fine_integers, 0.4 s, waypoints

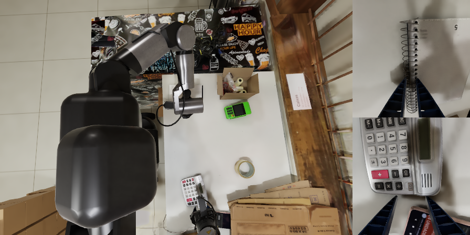R 302 -321 20, -2 18 -98, 99 15 1, 52. L 262 226 22, 2 21 -98, 8 97 21, 16. Camera 190 3 1000, 1 16 -99, 100 -6 0
30215,-32068,1969,-19537,-22833,-1805,5205,26170,22574,2180,1278,31083,3273,1628

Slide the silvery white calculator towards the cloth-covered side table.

29560,-29532,1869,-19363,-22720,-2000,5154,25083,25191,7260,-791,31224,3249,0
